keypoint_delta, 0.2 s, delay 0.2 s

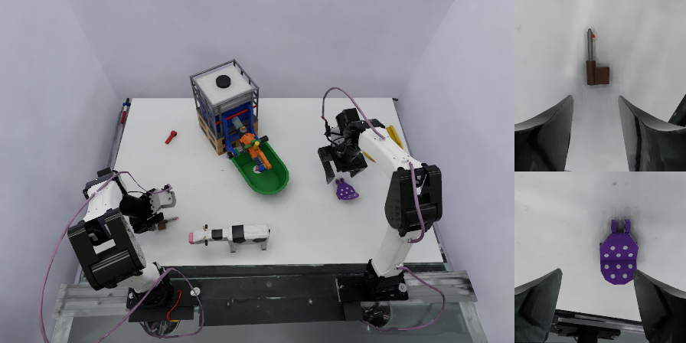R 293 888 524, -6 98 17, 96 1 29, 80. L -307 927 377, 46 87 16, 33 0 -94, 49. Camera 981, 2 86 52, 100 -2 0

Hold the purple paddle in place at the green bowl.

R527523504510505456516503469 L500500499502500493500502501
